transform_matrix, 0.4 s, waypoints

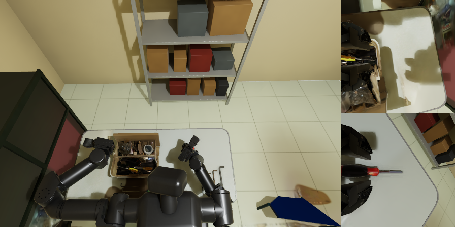R 480 -159 68, 52 -28 -81, -61 -78 -13, 49. L 340 413 234, 2 21 -98, 99 -16 -1, 32. Camera -112 -24 1392, 57 2 -82, 0 -100 -2
right matrix: 0.597 -0.611 0.519 0.480 -0.560 -0.781 -0.275 -0.159 0.574 -0.127 -0.809 0.068; gripper: 0.049
left matrix: 0.156 0.988 0.021 0.340 0.964 -0.157 0.214 0.413 0.215 -0.013 -0.977 0.234; gripper: 0.032

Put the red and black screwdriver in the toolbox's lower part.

right matrix: 0.597 -0.615 0.514 0.490 -0.564 -0.778 -0.277 -0.162 0.571 -0.124 -0.812 0.019; gripper: 0.050
left matrix: 0.155 0.988 0.023 0.340 0.964 -0.157 0.213 0.413 0.214 -0.011 -0.977 0.234
